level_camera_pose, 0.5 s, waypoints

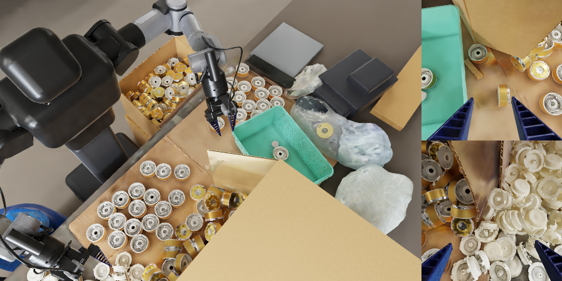R -354 1075 49, 70 61 -37, -45 -1 -89, 103. L 58 1025 561, 26 75 -61, -92 0 -39, 50. Camera 1288, 0 89 45, 100 0 0
R411769262570561463455499411103 L514756390526575439408500461050

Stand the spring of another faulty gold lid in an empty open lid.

L504749388516576437403501476051
